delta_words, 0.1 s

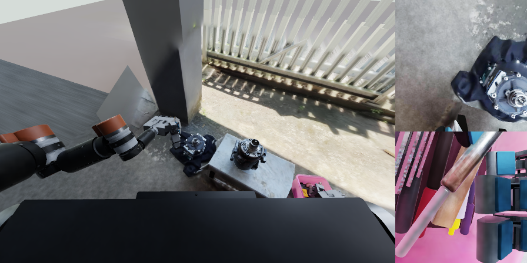R 757 905 158, 6 98 -16, -90 13 42, 0, tips -101 -72 132, -89 -95 125, -49 -85 86, -25 -100 81. L -121 592 389, 3 95 -32, -32 32 89, 109, tips -103 46 144, -138 175 141, -108 191 140, -76 201 139. Base. Camera 998, 0 79 61, 100 0 0

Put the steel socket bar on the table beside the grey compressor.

R right 6 up 16 near 9 cw 1t500499500i499499501r500500500 L down 5 away 1 tipaway 0 open 3t500500500i500500500m500500500r500500500 B500500502
